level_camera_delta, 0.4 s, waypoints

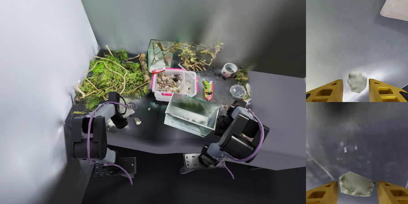R 369 873 289, -7 100 2, -28 0 -96, 39. L -178 875 331, 10 99 7, 61 0 -79, 25. Camera 891, 0 88 47, 100 0 0

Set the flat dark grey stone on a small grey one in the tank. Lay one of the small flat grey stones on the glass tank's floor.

R500500501500500500493 L502500500500500499490
